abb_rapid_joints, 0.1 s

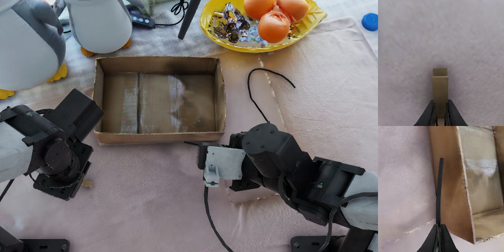R joints 53 69 23 1 6 -43, 196 -74 63, 49 50 -71, 85 -9 53, 3. L joints -34 77 35 -49 0 -103, 148 210 22, -2 0 -100, 93 -36 -2, 10. Camera -2 25 709, 36 -6 -93, -1 -100 5
T_ROB_R: MoveAbsJ [53.4,69.1,22.6,0.7,5.8,-42.9], vmax, fine, tool0;
T_ROB_R: g_MoveTo 2.7;
T_ROB_L: MoveAbsJ [-33.7,77.3,35.2,-49.2,0.3,-103.0], vmax, fine, tool0;
T_ROB_L: g_MoveTo 10.1;

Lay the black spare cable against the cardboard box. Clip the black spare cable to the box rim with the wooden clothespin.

T_ROB_R: g_MoveTo 0.0;
T_ROB_L: MoveAbsJ [-29.6,69.0,32.6,-48.8,3.0,-93.4], vmax, fine, tool0;
T_ROB_L: g_MoveTo 3.3;
